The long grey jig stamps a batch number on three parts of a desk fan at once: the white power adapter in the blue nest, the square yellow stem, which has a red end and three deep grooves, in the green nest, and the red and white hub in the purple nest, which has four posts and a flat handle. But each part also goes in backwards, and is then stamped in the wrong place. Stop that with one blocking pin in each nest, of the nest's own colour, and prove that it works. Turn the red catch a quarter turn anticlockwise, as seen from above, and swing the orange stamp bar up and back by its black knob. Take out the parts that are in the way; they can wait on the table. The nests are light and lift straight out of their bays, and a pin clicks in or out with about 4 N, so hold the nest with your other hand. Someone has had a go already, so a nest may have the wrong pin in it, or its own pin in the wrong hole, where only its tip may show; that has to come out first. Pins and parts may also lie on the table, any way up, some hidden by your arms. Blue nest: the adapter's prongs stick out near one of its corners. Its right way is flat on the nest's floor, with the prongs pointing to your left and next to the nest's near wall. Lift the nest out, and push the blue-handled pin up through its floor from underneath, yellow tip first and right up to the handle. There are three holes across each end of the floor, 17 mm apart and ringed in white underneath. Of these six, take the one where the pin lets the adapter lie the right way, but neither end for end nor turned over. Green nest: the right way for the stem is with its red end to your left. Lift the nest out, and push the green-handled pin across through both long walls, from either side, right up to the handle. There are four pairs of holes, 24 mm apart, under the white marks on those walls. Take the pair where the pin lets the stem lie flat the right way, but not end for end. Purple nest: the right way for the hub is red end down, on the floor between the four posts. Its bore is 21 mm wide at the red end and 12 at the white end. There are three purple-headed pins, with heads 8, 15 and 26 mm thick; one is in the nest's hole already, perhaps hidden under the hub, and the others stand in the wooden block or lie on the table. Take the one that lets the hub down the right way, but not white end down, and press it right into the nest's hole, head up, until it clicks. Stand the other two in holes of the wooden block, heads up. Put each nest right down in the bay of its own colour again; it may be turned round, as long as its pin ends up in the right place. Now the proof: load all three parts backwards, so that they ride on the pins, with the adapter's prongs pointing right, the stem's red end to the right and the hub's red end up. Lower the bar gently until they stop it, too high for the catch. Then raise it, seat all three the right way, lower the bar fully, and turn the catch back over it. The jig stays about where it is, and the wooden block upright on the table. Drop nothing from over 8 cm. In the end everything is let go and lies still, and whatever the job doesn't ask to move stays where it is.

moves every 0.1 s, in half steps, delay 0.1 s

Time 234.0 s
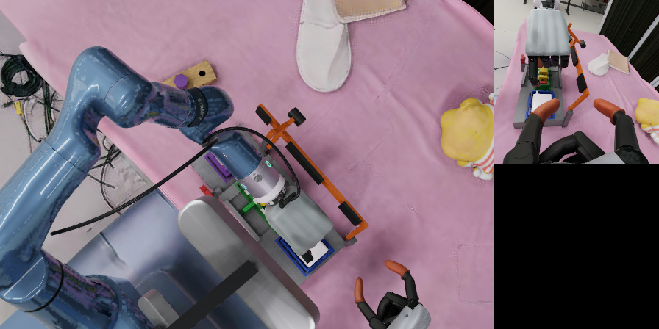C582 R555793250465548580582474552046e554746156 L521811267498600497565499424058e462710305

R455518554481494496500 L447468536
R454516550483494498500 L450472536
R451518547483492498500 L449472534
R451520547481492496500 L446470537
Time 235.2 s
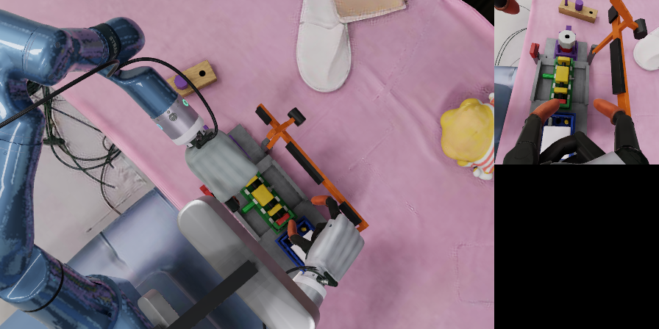C582 R526809275465582546571491570046e550753188 L489793287498600497565499424059e440693312

R449530529480494495500 L447496536
R453528524483494495500 L452500531
R469518518489496498500 L467500521
R478518512490498499500 L488500510
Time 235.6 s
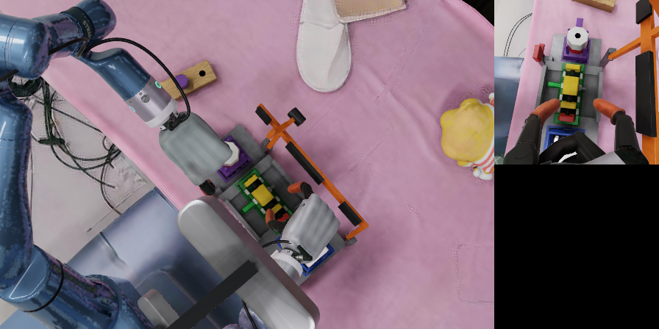C582 R518814280466588534567498574046e545754198 L480793293498600497565499424059e436693313

R483520509491498497500 L497500503
R482518508491496497500
R486516506491498497500e488490527
R487512505493498499500e490488526
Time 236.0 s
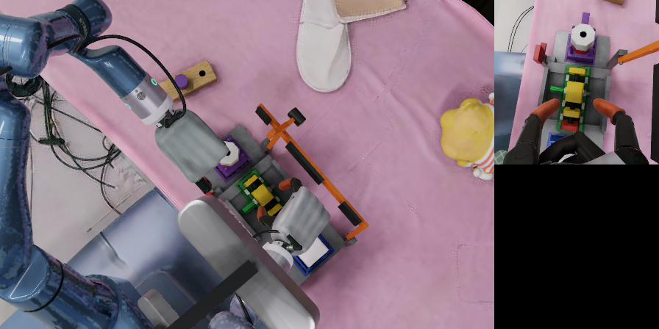C582 R515818282467590527566501575046e542754203 L480793293498600497565499424059e435693313

R492510503494498497500
R493510502
R492508503496498499500
R492508503
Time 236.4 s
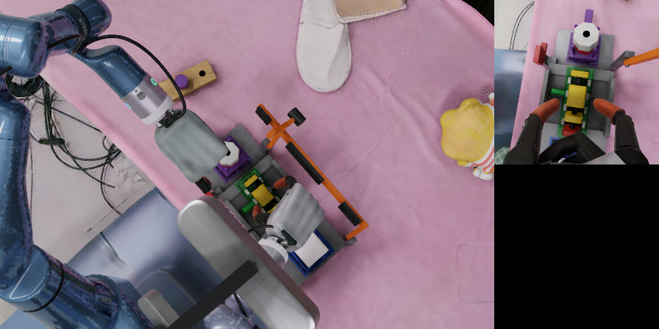C582 R513820282468592524565503576046e540753206 L479793293498600497565499424059e435693313

R493508504496500499500
R496506502e495486517
Re500486514
hold
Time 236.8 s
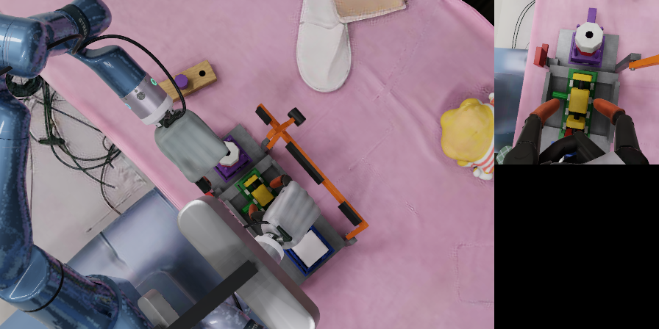C582 R511821283469592522565504576046e539753208 L479793294498600497565499424059e435693313

R504500498
hold
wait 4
R499510501
R497516503
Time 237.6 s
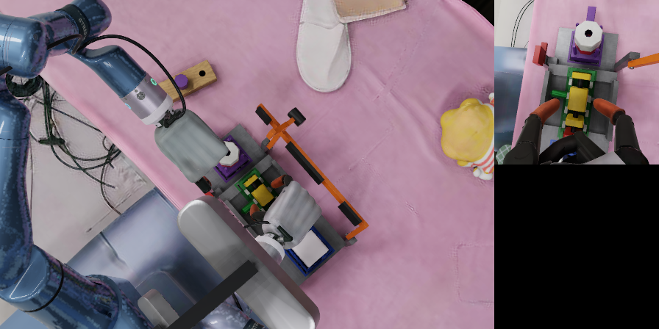C582 R512822283469593522565504576046e539752209 L479793294498600497565499424059e435693313

R496516502
R494514500501498501500
R496514502
R497514500e496492513
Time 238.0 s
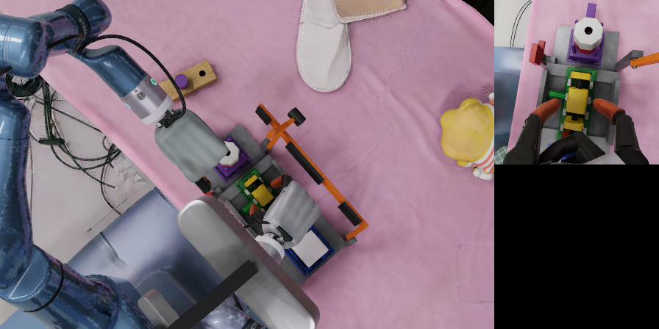C582 R512825283469592522565504576046e538753209 L479793294498600497565499424059e435693313

R496512502e495488514
R499508501499496499500
R499506501499498499490
R499504501500500500490
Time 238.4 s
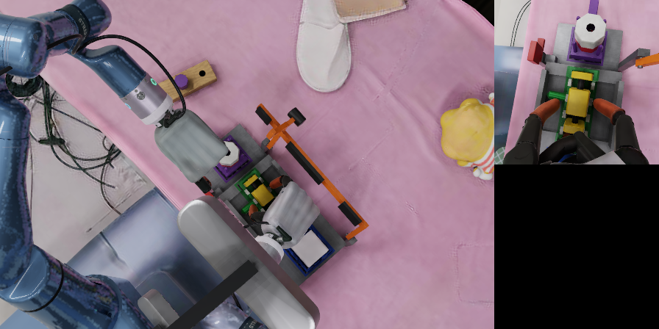C582 R512827283468592522564504576040e537752210 L479793294498600497565499424059e435693313

R497502503500500500465
R496502502500498500469
R496502502500498500477
R497502500500500500477
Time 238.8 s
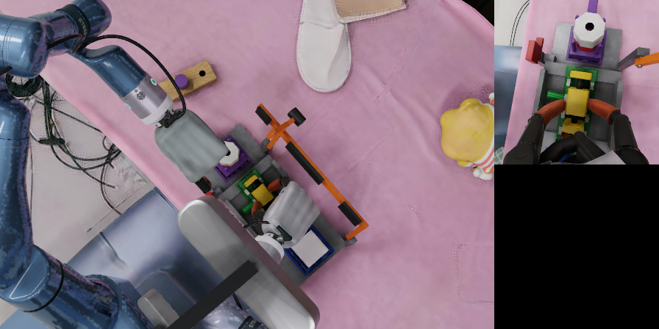C582 R512827283469592522564504576029e537752210 L479793294498600497565499424059e435693313

R497502500499500501477
hold
hold
hold
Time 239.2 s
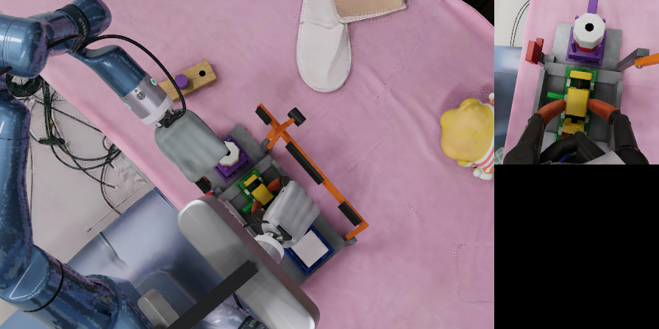C582 R512827283468592522564504576029e537752210 L479793294498600497565499424059e435693313

hold
R500498497500504500490
R503494497500510500490
R501478499500508500490
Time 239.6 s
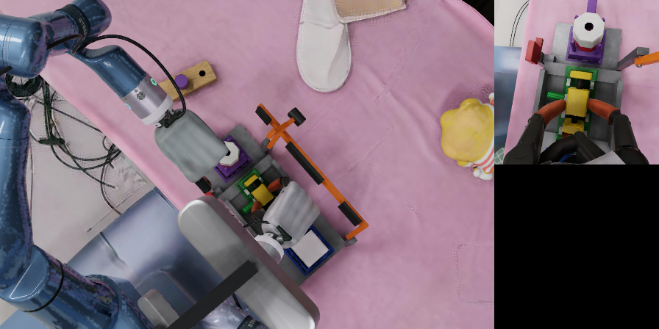C582 R512827283469592522567504574029e537752211 L479793294498600497565499424059e435693313

R501462501
R501452501
R503450503e509464517
R503452503493502510490e523448513 L520494499506514497480
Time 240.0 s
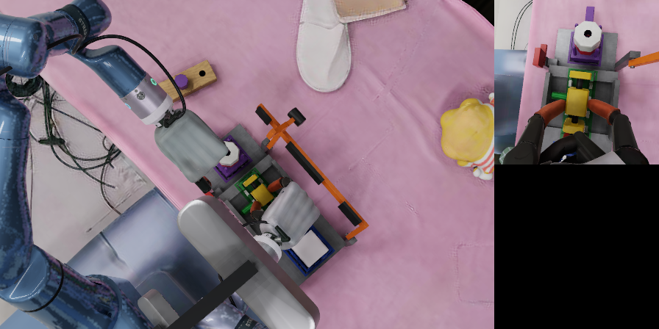C582 R511819282469592522568505573029e538748212 L479793294498600497565499424059e436692312

R504450504484500518490 L538490497511528497480
R506446508488500516490 L551490487517534494493
R506446508495502509490 L552494480518534492500
R520450505483496506490 L553498467521528487500
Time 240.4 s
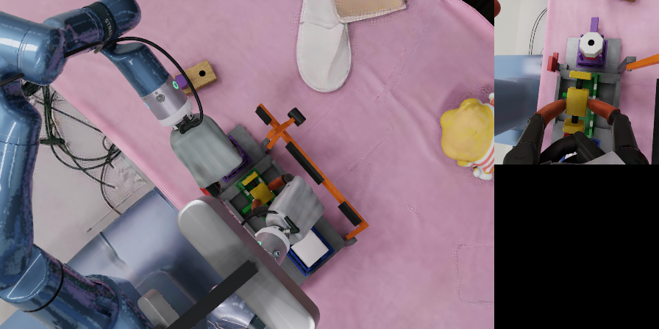C582 R511811282459591513566520572029e544737213 L488791292502600507548505413045e442690310

R534452505470490505490 L552500456525524482500
R539450493470492505490 L545500446525518482500
R527458471468492505490 L546500448526516481500
R528468464468492505490 L544500448525518482500
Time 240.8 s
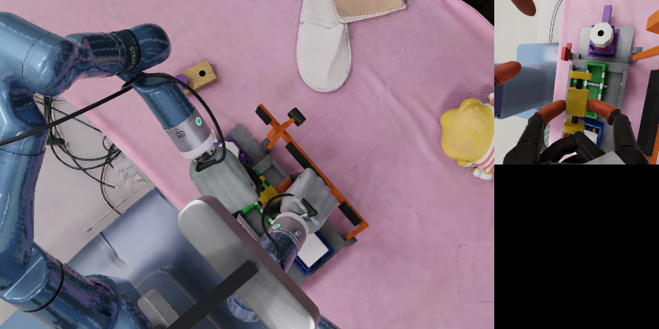C582 R516804277456589484558541570029e548724212 L498791282519595524536516408045e446686306

R536470470469492504490 L542500449525520482500
R540476469468492505490 L541500451525522482500
R540478469468494505490 L541500453524522484500
R537486466466494504490 L540500455521524484500
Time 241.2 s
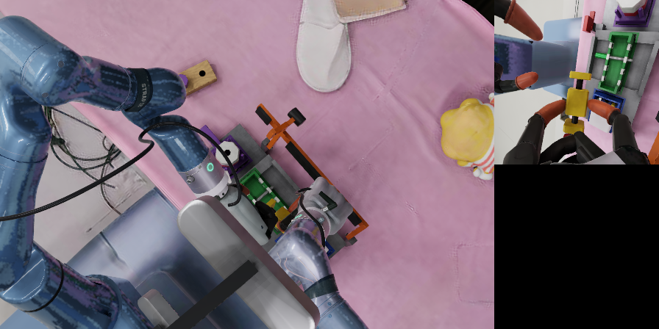C582 R523800269456580458550560562029e548716211 L507791272536586536524529407045e449683303

R533490465466492504490 L537502455518526484500
R519500463465492505490 L534504458518526484500
R507510463465494505490 L533504459518526484500
R499510477479498502490 L527506459518526484500
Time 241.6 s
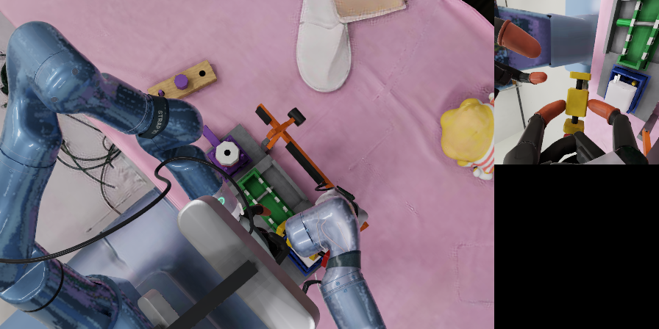C582 R527800261458565436543576549029e546715214 L514791264554575539511540409045e453685302

R500504492493502502490 L520506464516524485500
L510506474511514491500
L508506480512512490500
L505508480512512490500
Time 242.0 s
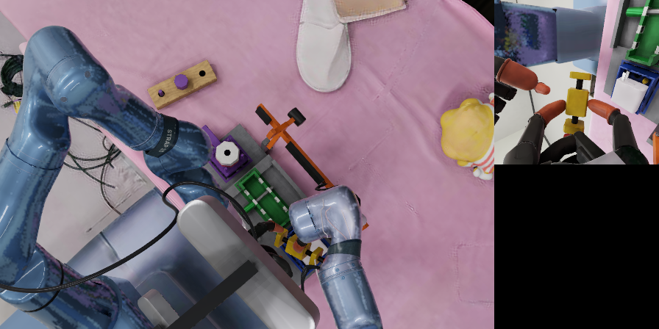C582 R527801260458563435543578546029e544716216 L517792258566564538503549413045e455688302

L501510482510510493500
L502508486510508493500
L501508490510506493500
L500510492510508493500
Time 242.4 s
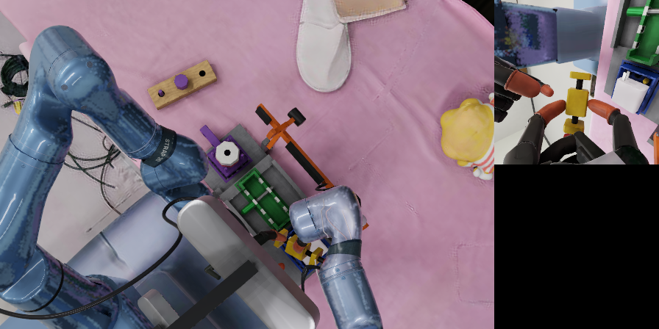C582 R527801260457562435543578546029e544716216 L518793255573557538500556417045e454693306

L500512492510508493500
L501512493508508491500
L500508494507506493500
L500504497
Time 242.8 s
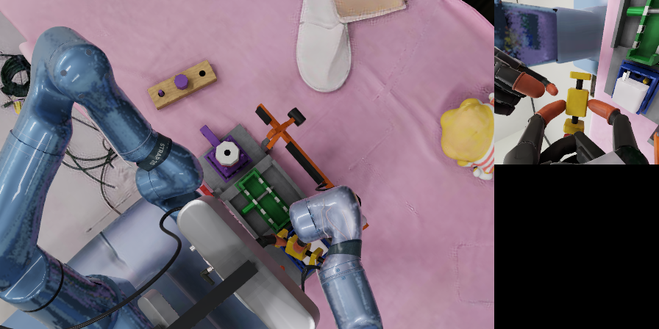C582 R527801259457562434543578546029e544716216 L518796254578550538499561421045e452699309

hold
hold
hold
L511506502500500503500
L519512509
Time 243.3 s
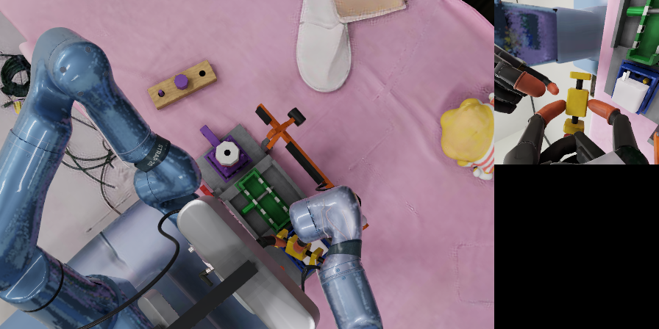C582 R527801259457562434543578546029e544716216 L518796254578551538499561421045e453700308

L523514511499500504500
L517514508
L516508504
L510508504500498503500
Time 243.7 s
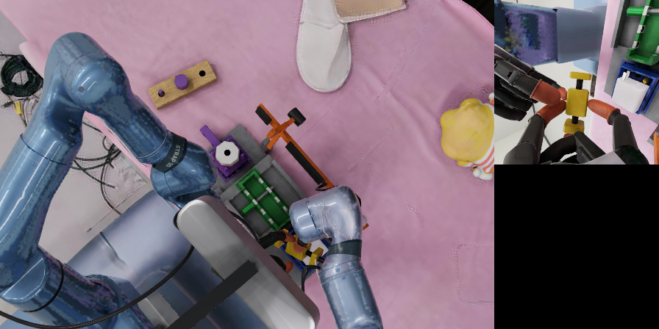C582 R527800259457562435543578546029e544716216 L522799256577552538498561421045e458697304

L510506504
L513506504
L513508504500500503500
L507506501
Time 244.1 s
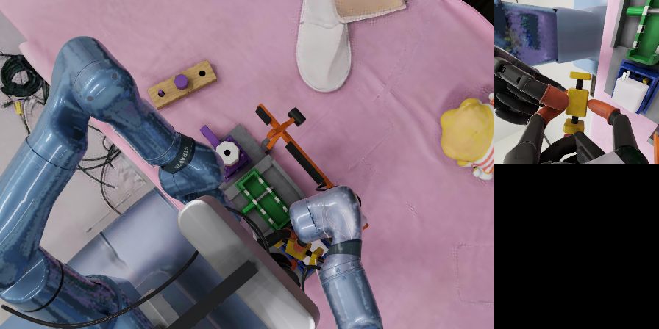C582 R527800259457562435543578546029e544716216 L524800257575554539498561421045e461697302

L504502501500502500490
L504504501500500500490
L504502501500500500463
L501500499500500500467
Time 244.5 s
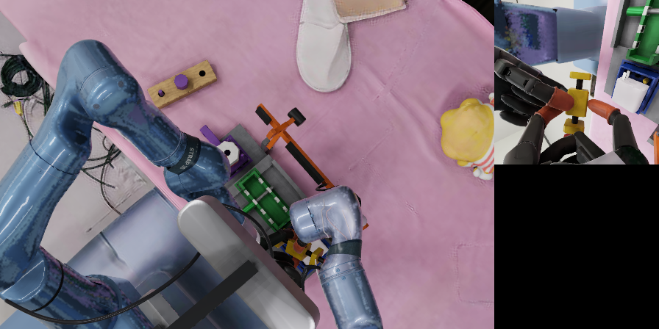C582 R527800259457562434543578546029e544716216 L525801258575554539497561421028e462696301

L501498499500500500477
L501498499500500500477
L501500499500502500477
hold
hold
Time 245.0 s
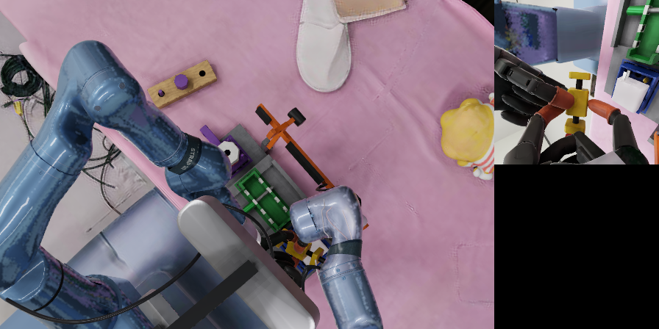C582 R527800259457562434543578546029e544716216 L525801258575554538497561421028e463696301

hold
hold
R499500501500500500523
R499500501500500500523
R499500501500500500515
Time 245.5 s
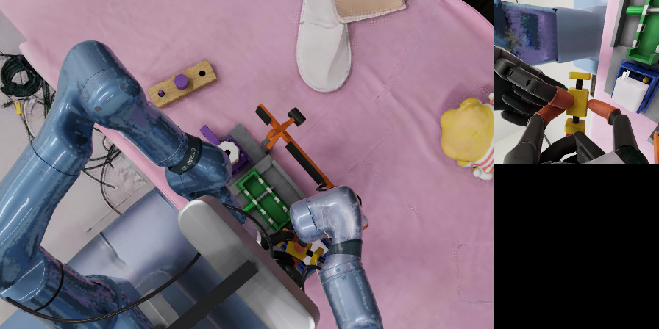C582 R527800260457562435543578546037e544716216 L525801257575554538496561421028e463696301

R500500500500498500505
hold
hold
hold
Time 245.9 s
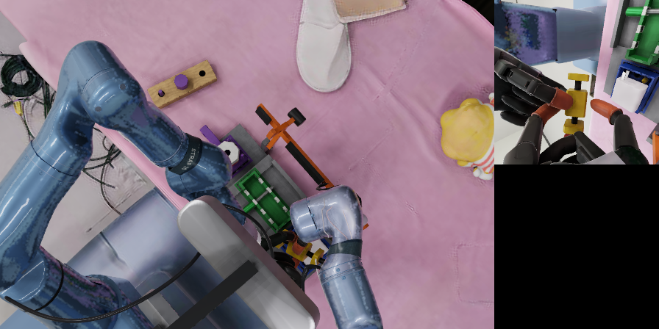C582 R527800260458563434543578546039e543716217 L525801257575554538497561421028e463696301

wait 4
R509488514
R518474528
R521466536
R521466536
R536468509 L499500499489492503490
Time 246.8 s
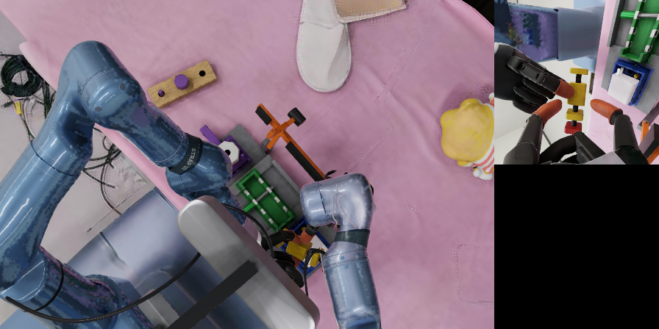C582 R531795266459562434542578547039e541714218 L525801258575554538497561421028e463696301

R549468483 L497500500479486508490
R544476476 L499500501482490508490
R540484466 L499500501483490506490
R541488451 L499498499480488506490
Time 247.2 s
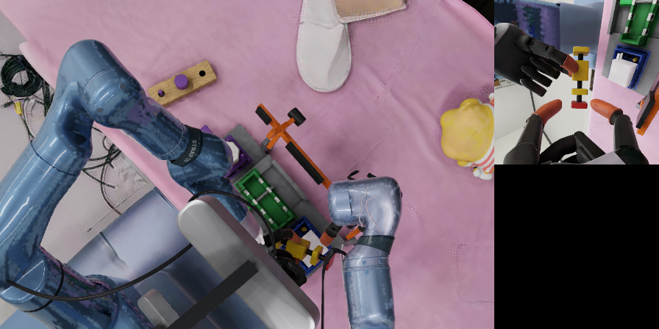C582 R539790261458562434542578546039e545712215 L525801257569563536501549413028e462697301

R542488452 L497500503482488508490
R539492452 L499500504482488508490
R542496446 L499500501479486508490
R539498449 L499500501482488508490
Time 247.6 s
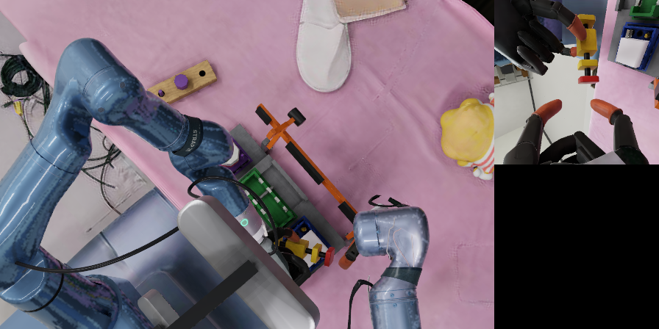C582 R548789250458562434543578546039e552711205 L524801258561572533507537407028e462698302

R535510454 L499500501480490509490
R535524451 L500500503476490511490
R531522458 L499500504482492508490
R516508480 L502502513492486503490
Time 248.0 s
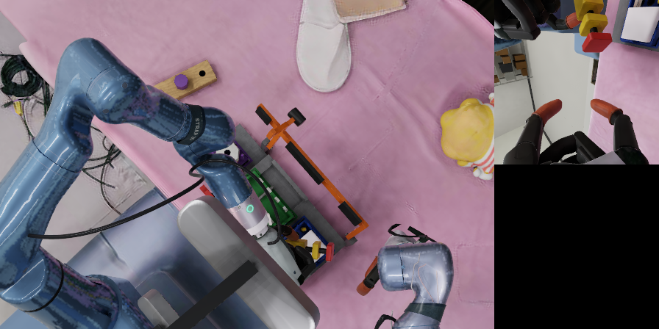C582 R554792241458562434543578546039e557711196 L524801259554580527512524404028e461700303

R506500497 L508504521497478503490
L506506522492470503490
L502508521486466503490
L495512517482466505490
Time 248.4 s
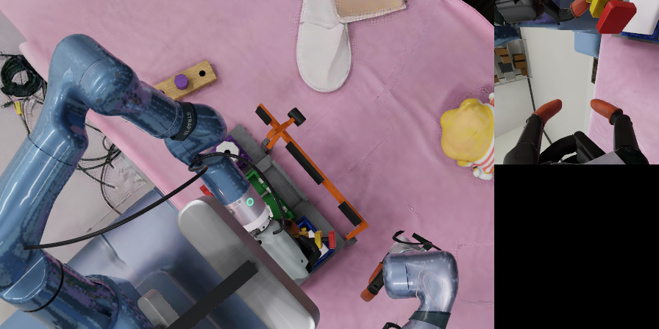C582 R554793241458562434543578546039e558712195 L525802263547583532530518407028e457704307

L495512511480468506490
L495512509480468506490
L496510510479470505490
L493510510478468506490
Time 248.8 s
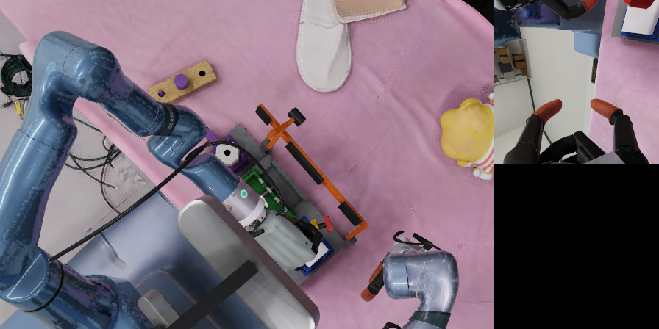C582 R555792241458562434543578546039e558712195 L524805265536589529550507414028e450711312

L495510509479468505490
L493510504478468506490
L493510507478468506490
L493508507478468506490
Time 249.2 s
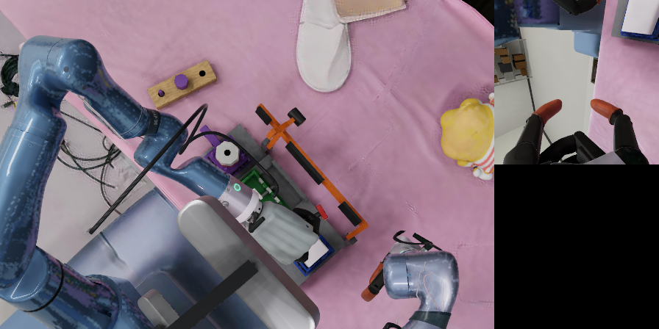C582 R555792241458562434543578546039e558712195 L523807267528593523568498427028e443719315

L493510507478468506490
L495508506479468505490
L495508506479468505490
L496508504480466506490
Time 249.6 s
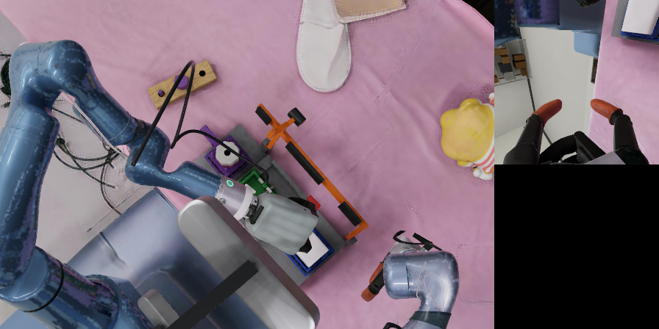C582 R555792241458562434543578546039e558712195 L522809269520597515583492445028e440724316

L496508507483466506490
L492510506480466506490
L493510507482466508490
L492512509486466509490
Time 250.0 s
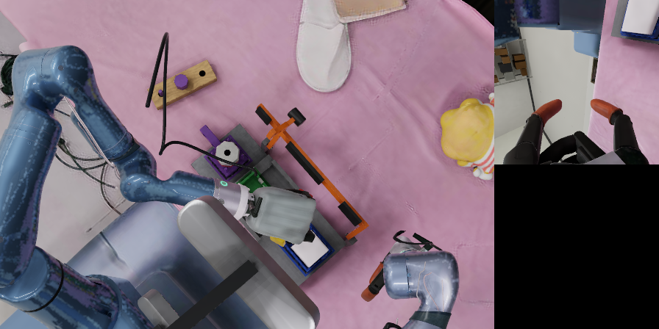C582 R555792241458562434543578546039e558712195 L521811271512599507594491468028e440729315

L493510507489466509490
L493512507489466509490
L493510507489464509490
L493510510495464509490
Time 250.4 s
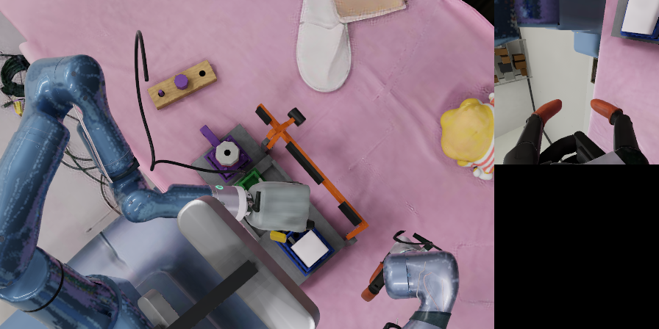C582 R555792241458562434543578546039e558712195 L519814273504600502600496493028e444733312

L492510509499466510490
L493512507500466511490
L493512507503466511490
L493510507506466511490
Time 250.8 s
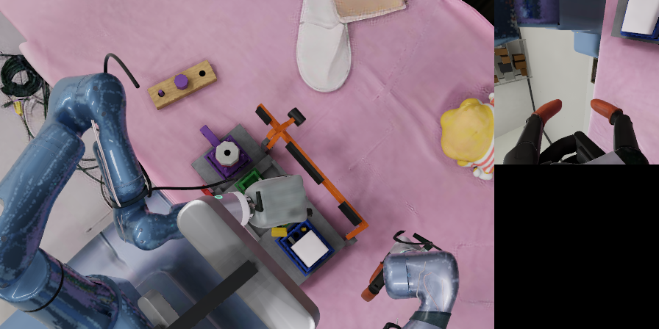C582 R555792241458562434543578546039e558712195 L517816276496600503598504518028e452739306

L493510510507466510490
L496508507509466508490
L495508506510464507490
L494506503510466507490
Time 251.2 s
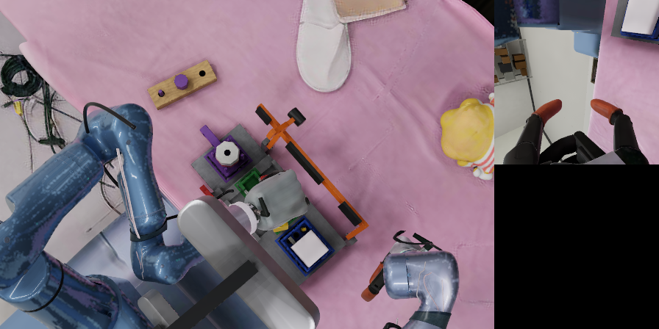C582 R555792241458562434543578546039e558712195 L516818278488599507590508543028e460747296

L493508504512466508490
L496506504510466507490
L496506504510468507490e542500441
L497504503507480504490e537486461
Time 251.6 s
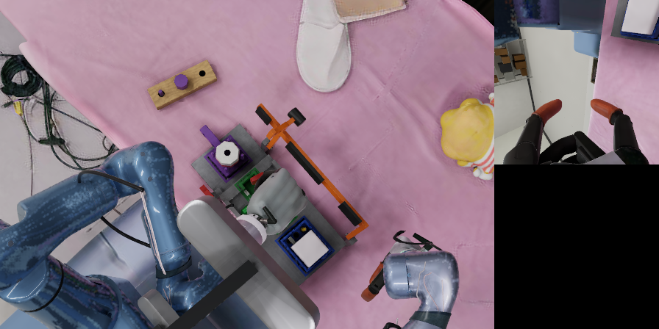C582 R555792241458562434543578546039e558712195 L515820279481598511576508564028e467752284

L497502503509482505490
L496506504510472507490
L497504500506480503490
L500500497501494501490e516484485
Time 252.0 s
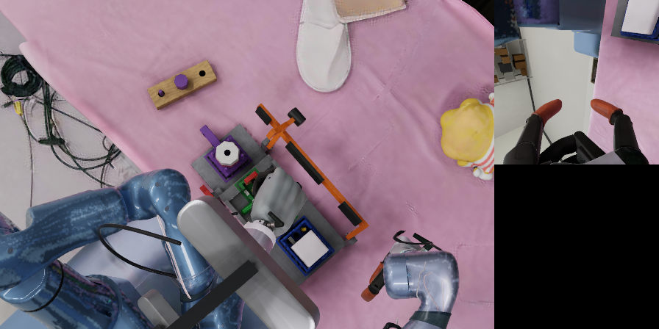C582 R555792241458562434543578546039e558712195 L514821280476596513566507575028e472751276

Le514482497
L503496503
L500500503
L503498503
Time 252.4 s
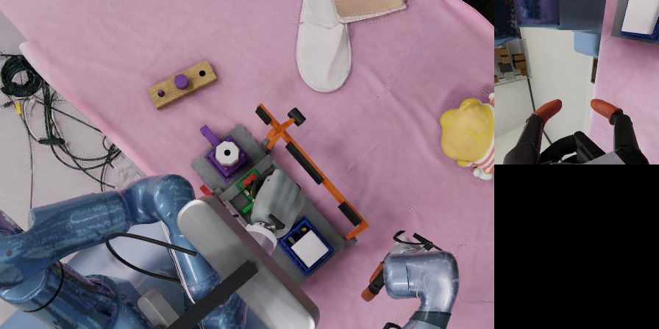C582 R555792241458562434543578546039e558712195 L514821279475596513566507575028e474750274

L501500501
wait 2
L501502501
L503506503
L501510501
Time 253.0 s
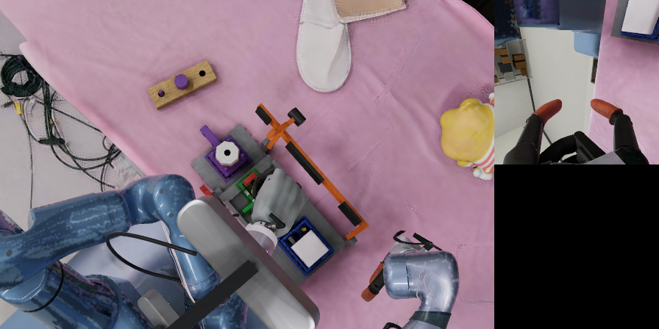C582 R555792241458562434543578546039e558712195 L514821280475596513566506575028e474749274

L501514499e515484490
L498512496e519476488
L499508501
L500512503
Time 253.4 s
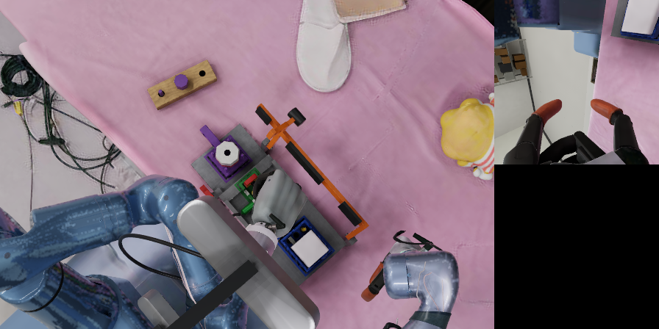C582 R555792241458562434543578546039e558712195 L514824280475596513566507575028e476747273

L500510500
L500512497e511488488
L499514499e514486485
L499508501
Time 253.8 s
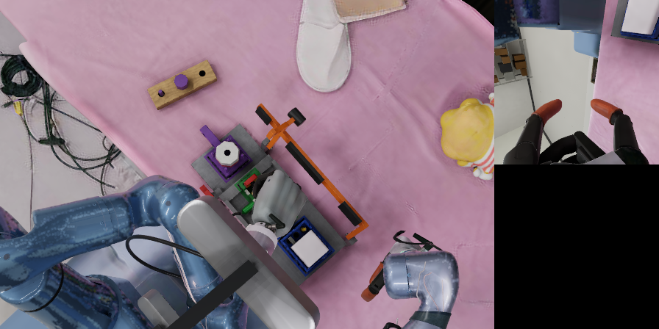C582 R555792241458562434543578546039e558712195 L514826280476596513565507575028e477746272

L500508500
L500512500
L499510499
L499508499e509488487
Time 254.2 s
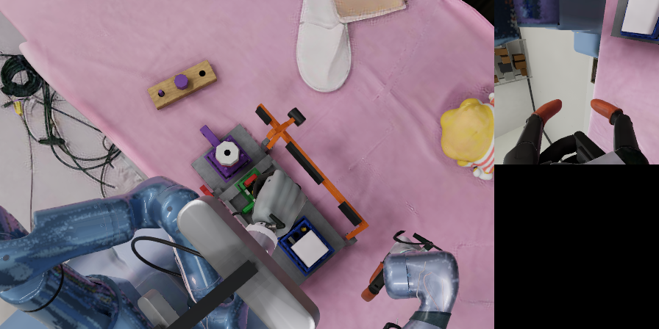C582 R555792241458562434543578546039e558712195 L515827280475596513566506575028e478745270

L499508499e512484484
L501504501
L500506500
L500504500
